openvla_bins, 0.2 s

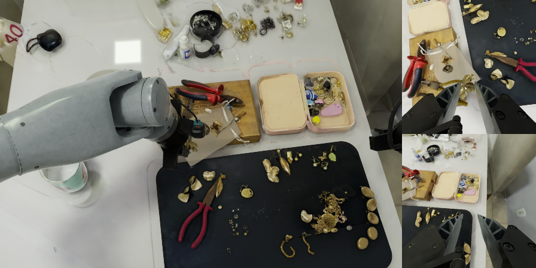R 361 -7 773, -12 -14 98, 98 -18 9, 28. L -34 25 842, 30 28 91, -5 96 -28, 27. Camera 830, 0 -43 -90

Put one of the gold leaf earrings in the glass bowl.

128 128 128 128 128 128 86 110 114 133 127 125 104 67
